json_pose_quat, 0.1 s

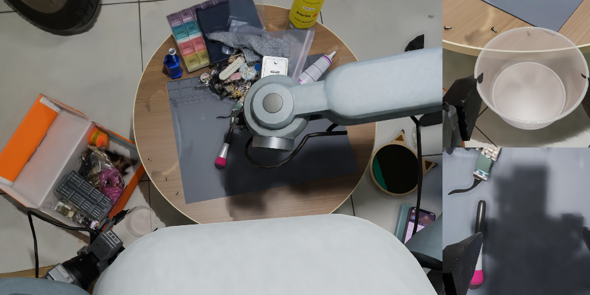R 323 -82 95, 18 -2 -98, -18 -98 -1, 76. L 146 178 52, 55 -61 -57, -75 -67 0, 64. Camera 103 15 915, 21 -2 -98, -8 -100 0
{"right": {"position": [0.323, -0.082, 0.095], "rotation": [0.003, 0.992, -0.093, 0.091], "gripper": 0.076}, "left": {"position": [0.146, 0.178, 0.052], "rotation": [0.188, 0.809, -0.362, 0.422], "gripper": 0.064}}

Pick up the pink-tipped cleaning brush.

{"right": {"position": [0.320, -0.068, 0.091], "rotation": [0.004, 0.990, -0.110, 0.087], "gripper": 0.075}, "left": {"gripper": 0.061}}
